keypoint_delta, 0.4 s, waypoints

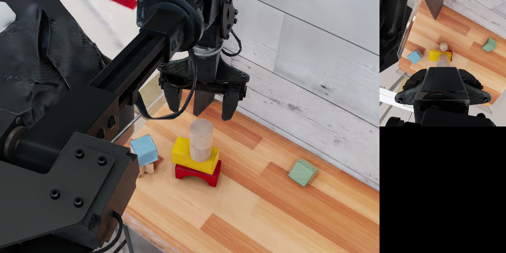R 14 458 365, -1 100 -2, 98 0 -18, 55. Camera 627, 0 81 59, 100 0 0

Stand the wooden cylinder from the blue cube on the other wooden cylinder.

done
